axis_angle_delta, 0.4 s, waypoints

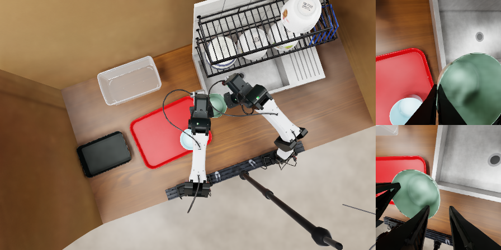R 370 -46 252, 18 19 -97, 7 -98 -18, 33. L 379 75 207, 35 -25 -90, -20 -96 19, 4. Camera 267 185 1306, 5 -1 -100, -34 -94 -1

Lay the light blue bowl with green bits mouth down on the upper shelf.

right position: 0.4 0.8 -3.6; rotation: 0.75 -0.66 0.04 1.6; gripper: 3.4
left gripper: 0.0
